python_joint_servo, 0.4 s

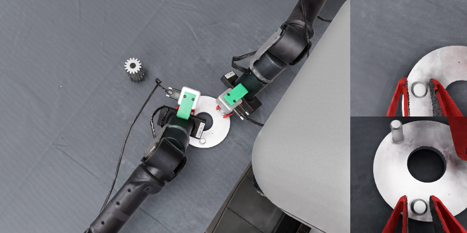R joints -10 128 -35 -68 -55 23, 209 -102 29, 19 61 -77, 96 -29 0, 21. L joints 0 156 -58 58 58 -24, 291 -51 26, 15 -63 -76, -97 -23 0, 22. Camera 221 111 784, 11 -17 -98, -84 -54 0
right.servo_j([-0.176, 2.227, -0.617, -1.184, -0.955, 0.398])
right.gripper.move(0.021)
left.servo_j([-0.003, 2.723, -1.008, 1.010, 1.007, -0.423])
left.gripper.move(0.022)

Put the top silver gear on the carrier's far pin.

right.servo_j([-0.095, 2.179, -0.573, -1.060, -0.936, 0.341])
right.gripper.move(0.041)
left.servo_j([-0.075, 2.694, -0.950, 0.924, 1.015, -0.409])
left.gripper.move(0.042)
